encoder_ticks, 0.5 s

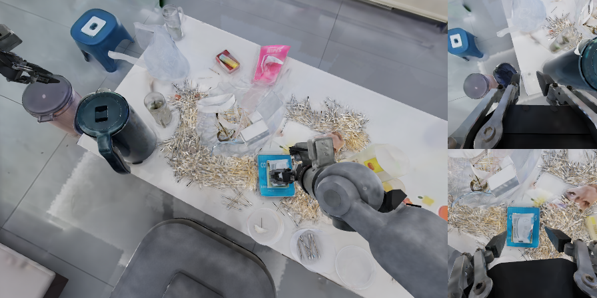R joints -17 52 -57 91 83 -39 32, 420 -71 111, 26 20 -95, 59 -81 -1, 82. L joints 25 6 51 -83 -71 11 24, 328 609 250, 41 -12 -91, -27 -96 0, 33. Camera 213 32 753, 27 14 -95, 45 -89 0
1851,2638,1400,3085,2991,1602,2409,82,2330,2113,2629,1099,1243,2176,2323,33

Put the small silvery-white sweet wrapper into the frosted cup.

2112,2685,1122,2870,2659,1686,1864,61,2330,2113,2629,1099,1243,2176,2323,32
